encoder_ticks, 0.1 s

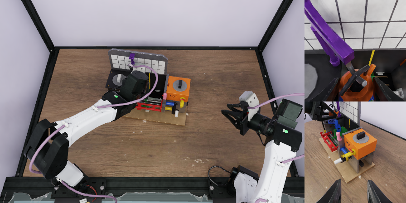R joints -29 46 49 -57 -63 -51, 215 -244 268, 66 66 -37, 71 -71 1, 28. L joints -42 89 64 -11 -26 -18, 381 72 208, 84 -15 -52, -17 -98 1, 37. Camera -178 25 979, 51 -1 -86, 0 -100 1
1717,2574,2610,1395,1333,1463,28,1575,3057,2775,1924,1756,1844,37

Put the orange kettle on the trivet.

1717,2574,2610,1395,1333,1463,28,1576,3064,2755,1934,1767,1841,0
